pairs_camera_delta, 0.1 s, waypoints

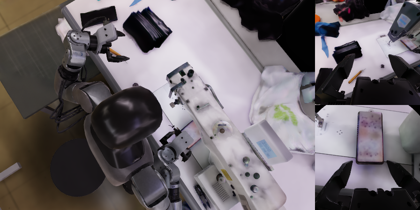R 89 140 1009, 45 -22 87, 65 75 -15, 82. L -112 -196 914, 81 -2 58, 19 95 -23, 82. Camera 1051, 0 -19 -98

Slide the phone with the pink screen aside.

R: position x=+2 y=-1 z=+2 rotation rx=+0.6 ry=+0.2 rz=-0.2
